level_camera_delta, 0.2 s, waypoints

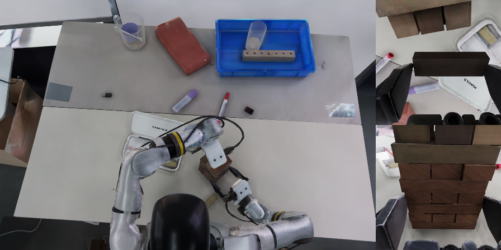R 103 1050 241, -63 15 76, 77 2 64, 70. L 34 935 310, -9 99 11, -87 -3 -49, 69. Camera 1086, 0 93 37, 100 0 0

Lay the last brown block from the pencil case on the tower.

R500500500500500500487 L526490488493481492487
